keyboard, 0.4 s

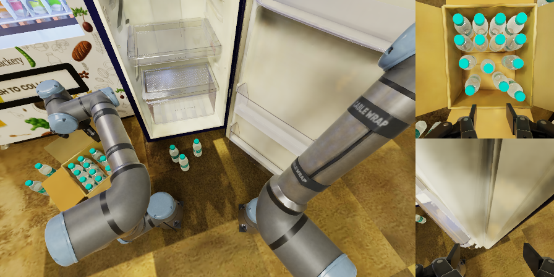R 463 364 305, 2 88 48, 100 2 -7, 88. L -542 764 481, 0 100 0, -76 0 65, 46. Camera 1087, -1 85 53, 100 1 0

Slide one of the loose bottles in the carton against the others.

L> d10 f67 s48 x1
